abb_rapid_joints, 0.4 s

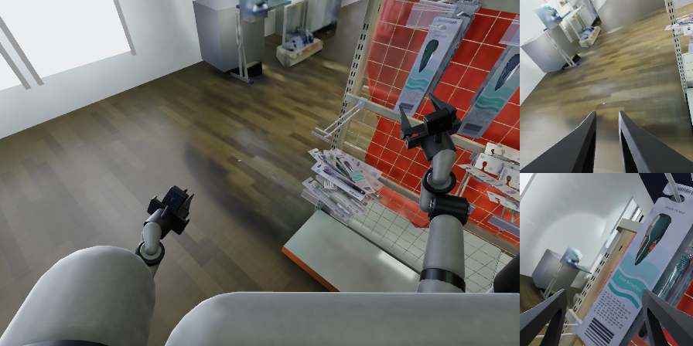R joints 10 1 26 -106 -12 -32 -30, 597 -302 985, 90 21 39, -2 -86 51, 61. L joints 31 34 12 -114 -2 -14 -20, 498 257 764, 92 -35 -18, -40 -81 -44, 19. Torso joints 707. Base. Camera 62 60 1305, 69 0 -72, 1 -100 0
T_ROB_R: MoveAbsJ [10.3,1.0,26.1,-105.8,-11.7,-31.7,-29.8], vmax, fine, tool0;
T_ROB_R: g_MoveTo 61.2;
T_ROB_L: MoveAbsJ [31.4,34.2,11.5,-113.8,-1.6,-14.2,-20.0], vmax, fine, tool0;
T_ROB_L: g_MoveTo 18.9;
Set_torso [707.2];
Set_base [0.0,0.0,0.0];

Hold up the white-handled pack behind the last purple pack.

T_ROB_R: MoveAbsJ [13.7,11.7,26.6,-108.9,-6.3,-32.0,-40.9], vmax, fine, tool0;
T_ROB_R: g_MoveTo 62.9;
T_ROB_L: MoveAbsJ [32.0,37.1,12.6,-110.6,-4.9,-29.1,-20.6], vmax, fine, tool0;
T_ROB_L: g_MoveTo 19.9;
